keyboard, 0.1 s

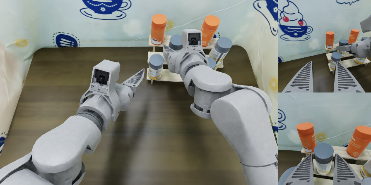R 123 510 432, -4 56 83, 100 0 5, 71. L -39 456 300, 26 50 82, 95 0 -31, 72. Camera 663, -2 90 44, 100 2 0

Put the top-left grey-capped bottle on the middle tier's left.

R> r5 s6
